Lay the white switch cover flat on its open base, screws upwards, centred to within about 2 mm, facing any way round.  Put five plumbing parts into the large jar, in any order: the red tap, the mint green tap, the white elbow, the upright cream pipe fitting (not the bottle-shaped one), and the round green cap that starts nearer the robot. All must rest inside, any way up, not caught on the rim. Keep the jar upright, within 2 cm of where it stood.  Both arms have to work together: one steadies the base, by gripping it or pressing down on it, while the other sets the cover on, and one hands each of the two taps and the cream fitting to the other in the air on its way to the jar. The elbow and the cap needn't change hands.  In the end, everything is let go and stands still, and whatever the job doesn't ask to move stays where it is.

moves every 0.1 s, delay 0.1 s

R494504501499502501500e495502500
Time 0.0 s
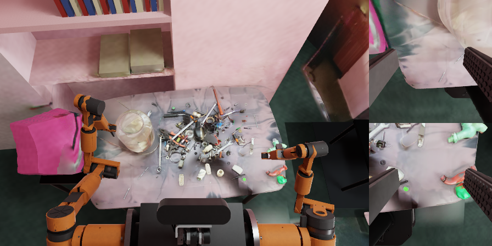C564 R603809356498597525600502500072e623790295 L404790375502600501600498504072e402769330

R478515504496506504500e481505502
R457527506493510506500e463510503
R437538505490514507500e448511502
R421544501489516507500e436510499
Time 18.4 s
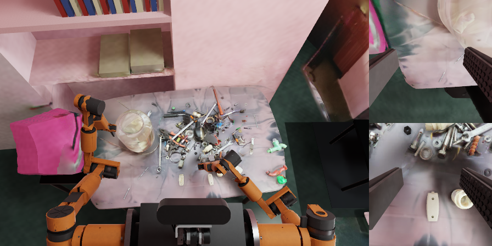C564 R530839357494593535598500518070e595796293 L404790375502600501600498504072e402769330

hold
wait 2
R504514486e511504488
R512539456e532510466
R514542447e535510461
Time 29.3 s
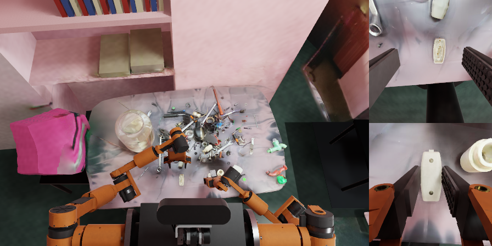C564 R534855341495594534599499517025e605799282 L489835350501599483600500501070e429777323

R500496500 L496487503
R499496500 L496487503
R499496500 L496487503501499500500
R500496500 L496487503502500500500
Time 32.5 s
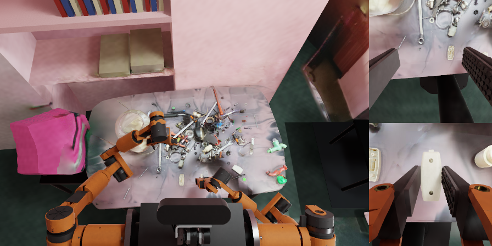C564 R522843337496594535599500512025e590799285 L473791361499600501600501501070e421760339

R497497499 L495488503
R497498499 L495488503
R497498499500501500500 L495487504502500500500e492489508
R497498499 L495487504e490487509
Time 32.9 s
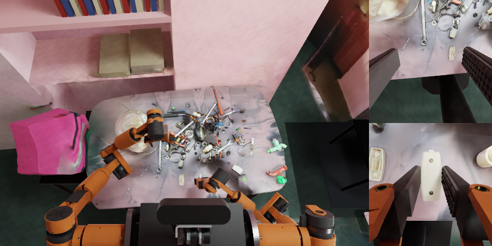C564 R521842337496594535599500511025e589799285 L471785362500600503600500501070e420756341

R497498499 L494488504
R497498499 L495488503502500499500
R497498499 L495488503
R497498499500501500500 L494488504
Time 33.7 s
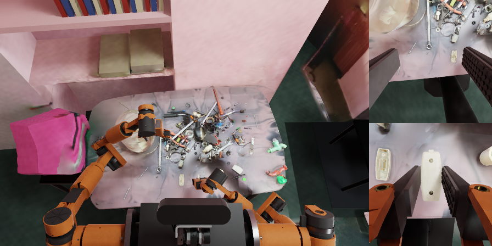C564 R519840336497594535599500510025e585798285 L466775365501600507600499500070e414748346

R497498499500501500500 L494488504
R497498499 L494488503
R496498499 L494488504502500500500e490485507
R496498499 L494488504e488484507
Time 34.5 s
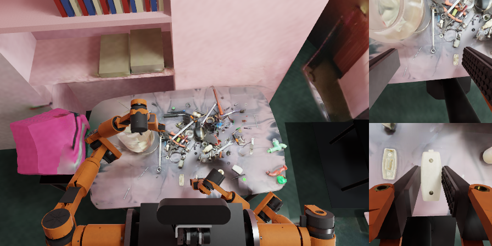C564 R516839335497594535600500508025e582798286 L460765369500599512600500500070e410739350

R496497498 L494488504502500500500
R495496498500501500500 L493489504e491488504
R494496498 L493489504502500500500e490488504
R493496498500501500500 L493488505
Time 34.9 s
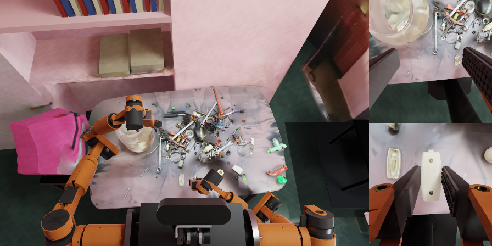C564 R514837334498594535600500508025e579798286 L457760370499599514600501500070e407735351

R494496498 L493488505502500500500
R494496498500501500500 L494489504
R495497498 L495490503
R496497499 L496493502
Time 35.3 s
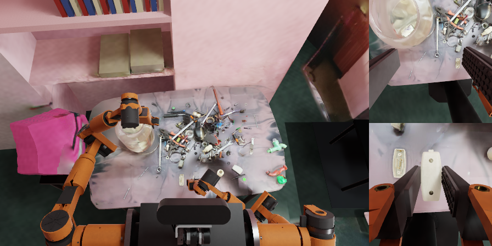C564 R512836333498594535600500506025e577797286 L455756372500599516600500500070e406731352

R497497499 L496494502501500500500
R496498499500501500500 L496493503
R496498499e498498507 L496493503501500500500
R497497499e500498508 L496493502
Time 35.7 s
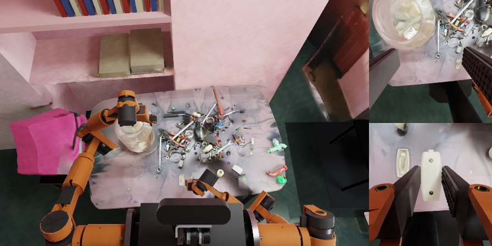C564 R510835333499594535600500505025e575796286 L453753373500598517600500500070e405729352

R497498499 L497494502
R498498499500501500500 L497495502501500500500
R498498499 L497495502
R497499499 L498496502
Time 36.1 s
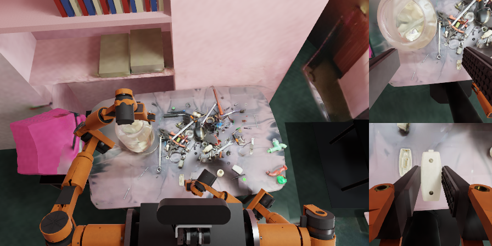C564 R509834332499594535600500505025e574796288 L452750374500598518600500500070e404727353

R498499499 L498496501
R498498500e501498507 L498496501501500500500
R498499500e501498507 L498497501
R499499500 L499498501
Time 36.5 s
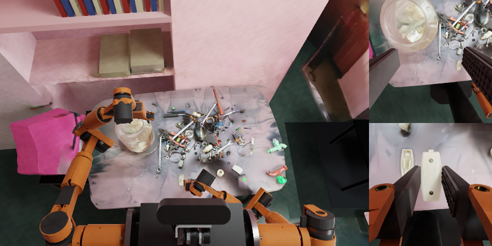C564 R508833332499594535600500504025e573795289 L451749374500598519600500500070e403726353

R499499499 L499497501
L499497501
R499499500 L499498501
R499499500500501500500 L499498500
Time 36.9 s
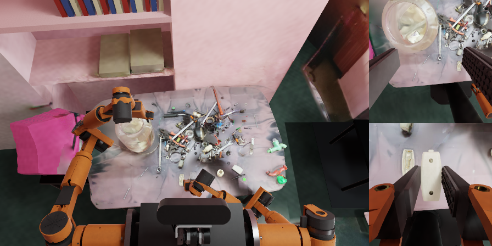C564 R508833332499594535600500504025e573795290 L451748375500598519600500500070e403725353

R498499499 L499498500
L499498501501500500500
R499499500e502498506 L499498501
Re501498507 L498498501
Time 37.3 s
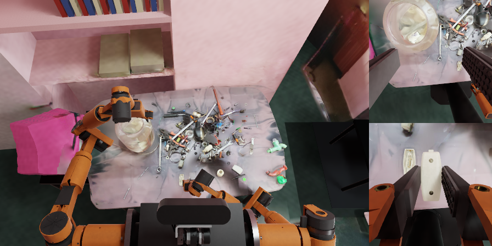C564 R507833332499594535600500503025e572795290 L450747375500598520600500500070e403725353

R499499500 L498498501
L499498500
R499499499 L499498500
L499498501
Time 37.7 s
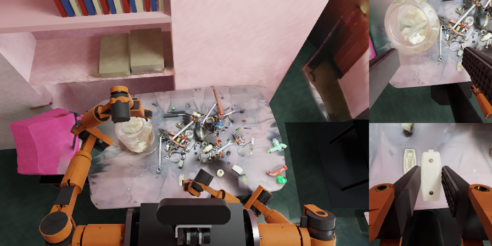C564 R507833332499594535600500504025e572794291 L450746375500598520600500500070e402724353

hold
hold
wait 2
L505507500499500500500e502505499
L519528500494499498500e509519497
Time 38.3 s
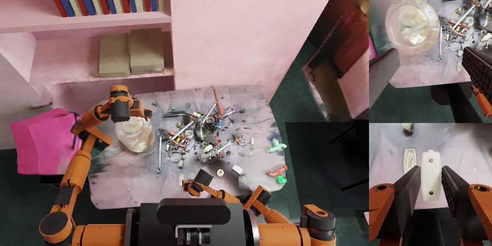C564 R507833332499594535600500504025e572794291 L450747376500598520600500501070e404727353

L536556500488498497500e517536492
L548582497484498497500e523549487
L555602489483497497500e528558479
L555617479483497498500e531563471
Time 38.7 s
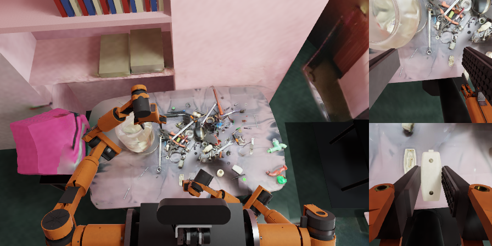C564 R507833332499594535600500504025e572794291 L469779375504600499600496505070e412743347

L551624469484498500500e533562464
L546622459487499501500e533556460
L538613452489501502500e530548459
L528595451492503502500e526538462
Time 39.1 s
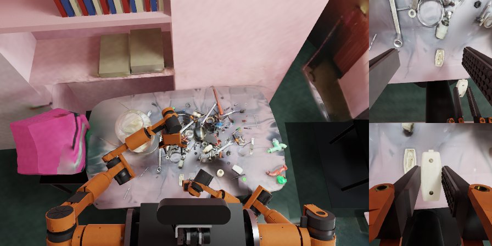C564 R507833332499594535600500504025e572794291 L489831359503598479600498506070e425766333

L520570458495503502500e519527469
L511541472497502501500e512515481
L503515489e504506493
L500502498
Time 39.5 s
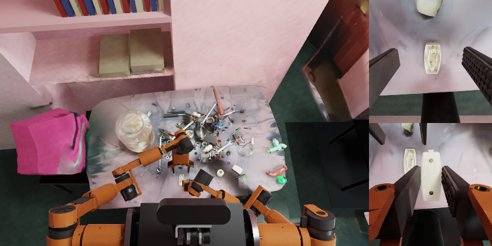C564 R507833332499594535600500504025e572794291 L494851347501597474600500502070e431775323

hold
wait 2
L501503499500500500495
L502506499500501500495
L502506500500501500495
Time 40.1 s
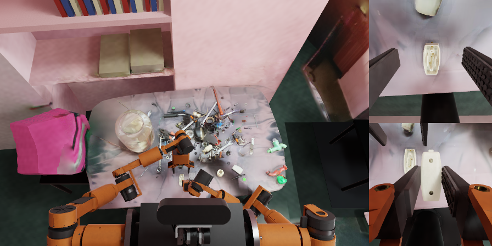C564 R507833332499594535600500504025e572794291 L494852347501597474600500502069e431776323

L501505500500500500495
L501503499500500500495e505503494
L500503500500501500495e506503494
L500504499500501500495
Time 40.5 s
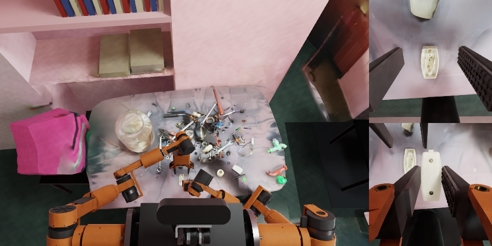C564 R507833332499594535600500504025e572794291 L495854347501597475600500501061e433776322

L501504500500500500495
L501504500500500500495
L500503500500500500495
L500502500500501500495
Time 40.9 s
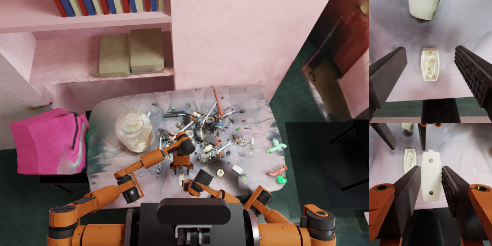C564 R507833332499594535600500504025e572794291 L495855347500597475600500501056e433776321

L500502500500501500495
L500502500500500500495
L500502500500500500495
L500503500500500500495
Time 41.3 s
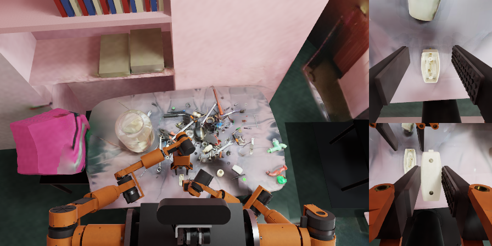C564 R507833332499594535600500504025e572794291 L495856347500597475600500500048e434776321

L501503500500500500495
L501502500500500500495
L500502500500501500495
L500502500
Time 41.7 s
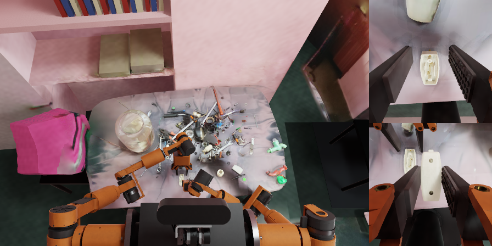C564 R507833332499594535600500504025e572794291 L495857347500597475600500500042e434777321

L501502500e504502496
L500503500e504502496
L500502499
L500500500500500500495
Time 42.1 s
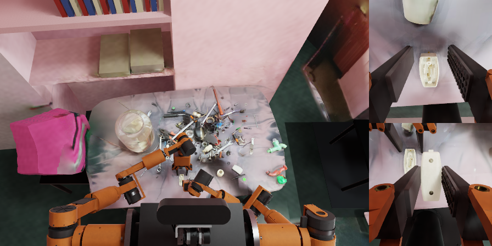C564 R507833332499594535600500504025e572794291 L495858347500597475600500499041e435777320

L500500500500500500495
L500500500500500500495
L500500500500500500495
L500500500500500500495
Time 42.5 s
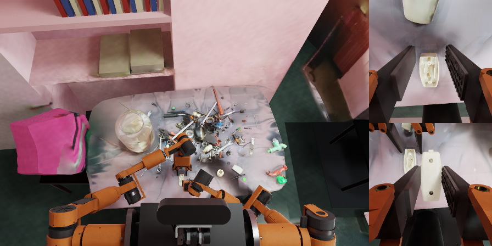C564 R507833332499594535600500504025e572794291 L495858347500597475600500499035e435777320

L500500500500500500495
L500500500500500500495
L500500500500500500495
L501500500500500500495
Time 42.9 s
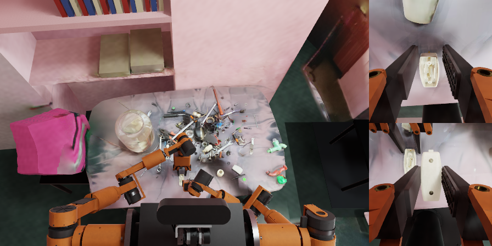C564 R507833332499594535600500504025e572794291 L495858347500597475600500499028e435777320

L500500500500500500495
L500500500500500500495
L500500500500500500495
L500500500500500500495
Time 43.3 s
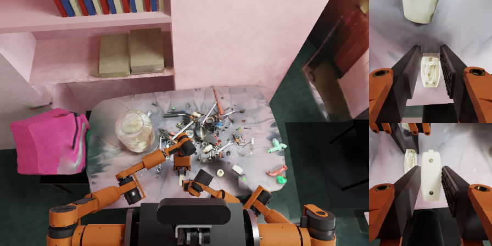C564 R507833332499594535600500504025e572794291 L495858347500597475600500499023e435777320

L500500500500500500495
L500500500500500500508
hold
hold
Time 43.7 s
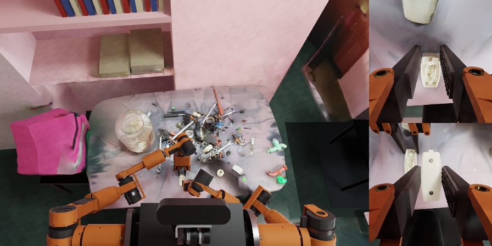C564 R507833332499594535600500504025e572794291 L495858347500597475600500499023e435777320

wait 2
R495505501500501500500e498499500
R484518503500503500500e494498502
R475533504500504500500e491496505
R473540505500504500500e490495506
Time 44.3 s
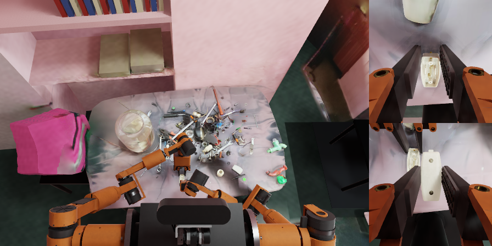C564 R501841333501594535600500499025e570794292 L495858347500597475600500499023e435777320

R479538505500504500500e490496505
R487525503e494497503
R495509501e497499501
hold
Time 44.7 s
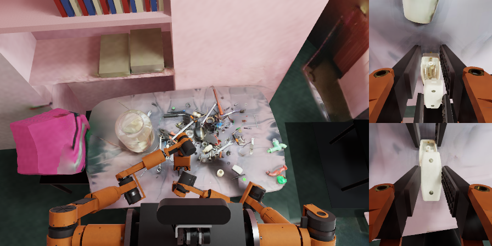C564 R496852334503594534600499495025e567792293 L495858347500597475600500499023e435777320

hold
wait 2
R499501503
R498502506
R498501505
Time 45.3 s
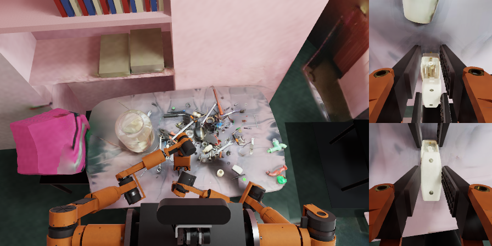C564 R495852335502594535600500495025e567792293 L495858347500597475600500499023e435777320

R499502505e495502489
R499502505e494503486
R499502504
R500502504
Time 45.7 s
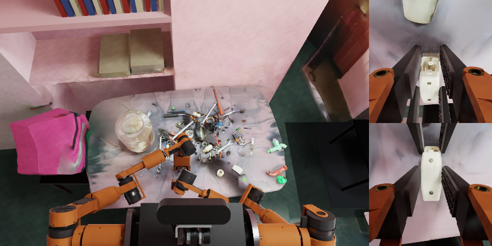C564 R494853337502594534600500496025e566792291 L495858347500597475600500499023e435777320

R500501504500501500500
R499501504
R499501504e496501494
R500501502e497501492
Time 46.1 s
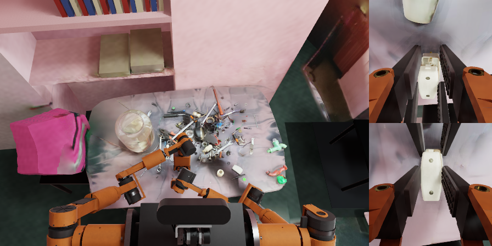C564 R494853339502594535600500495025e565792291 L495858347500597475600500499023e435777320

R500501501
R500502502
R501502502
R501501502
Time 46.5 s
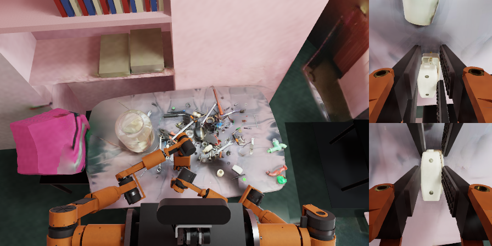C564 R493854339502594534600500495025e564792290 L495858347500597475600500499023e435777320

R501501502
R501501502
R500501503
R500502503
R501502502e498501495
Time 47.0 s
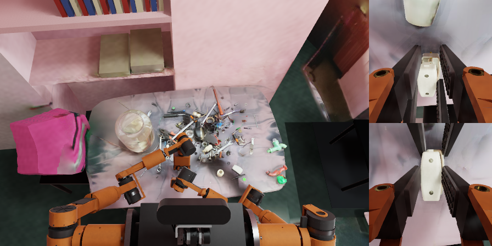C564 R493854339501594534600500495025e564793289 L495858348500597475600500499023e435777320

R501501502e498501495
R501502500
R500502500
R500502500
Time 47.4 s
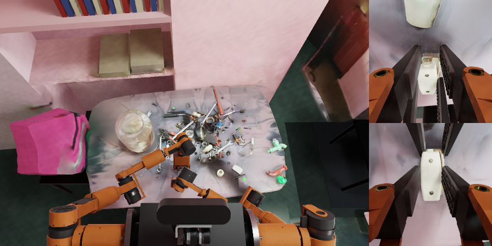C564 R493855339501594534600500495025e564793288 L495858348500597475600500499023e435777320

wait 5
R501500500
R502500499
R502499498
R502499498
R502500498
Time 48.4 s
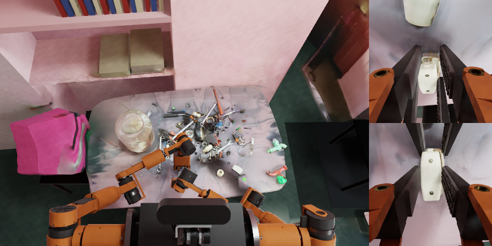C564 R494855339501594534600501495025e565793288 L495858347500597475600500499023e435777320

R502500498500501499500
hold
R501497497
R503496494
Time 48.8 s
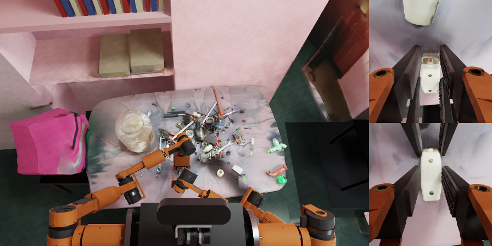C564 R495855338503594534600499494025e565793287 L495858347500597475600500499023e435777320

R502498496
hold
hold
hold
